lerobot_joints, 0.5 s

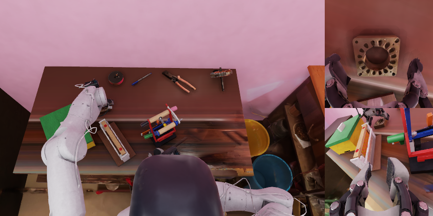R joints -48 -44 4 -129 -18 38 -14, 341 42 127, 72 67 -17, 56 -72 -41, 28. L joints -13 -73 59 -41 -66 19 -38, 633 322 25, 33 10 -94, 30 -96 0, 109. Camera 78 14 1111, 45 -2 -90, -1 -100 1
{"right_j1.pos": -47.7, "right_j2.pos": -43.8, "right_j3.pos": 4.4, "right_j4.pos": -128.9, "right_j5.pos": -18.3, "right_j6.pos": 38.4, "right_j7.pos": -13.7, "right_grip.pos": 23, "left_j1.pos": -12.9, "left_j2.pos": -73.4, "left_j3.pos": 59.1, "left_j4.pos": -41.2, "left_j5.pos": -66.3, "left_j6.pos": 19.1, "left_j7.pos": -37.6, "left_grip.pos": 91}

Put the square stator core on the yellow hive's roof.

{"right_j1.pos": -47.7, "right_j2.pos": -43.8, "right_j3.pos": 4.4, "right_j4.pos": -128.9, "right_j5.pos": -18.3, "right_j6.pos": 38.4, "right_j7.pos": -13.7, "right_grip.pos": 23, "left_j1.pos": -9.3, "left_j2.pos": -74.9, "left_j3.pos": 59.0, "left_j4.pos": -36.0, "left_j5.pos": -66.4, "left_j6.pos": 17.8, "left_j7.pos": -38.9, "left_grip.pos": 92}
